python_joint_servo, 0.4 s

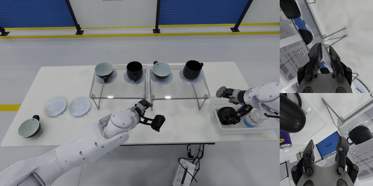R joints -24 -23 20 -86 -153 -32 -31, 551 -384 168, 56 16 -81, 38 82 42, 73. L joints 41 -60 -24 -98 121 -33 -26, 518 3 161, 69 -47 -55, -40 39 -83, 22. Camera 157 31 780, 57 1 -82, -1 -100 -2
right.servo_j([-0.417, -0.395, 0.350, -1.496, -2.669, -0.565, -0.549])
right.gripper.move(0.073)
left.servo_j([0.719, -1.043, -0.414, -1.714, 2.111, -0.584, -0.453])
left.gripper.move(0.022)

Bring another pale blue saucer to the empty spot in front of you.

right.servo_j([-0.323, -0.356, 0.236, -1.498, -2.956, -0.454, -0.777])
right.gripper.move(0.094)
left.servo_j([0.793, -0.925, -0.440, -1.770, 2.108, -0.507, -0.464])
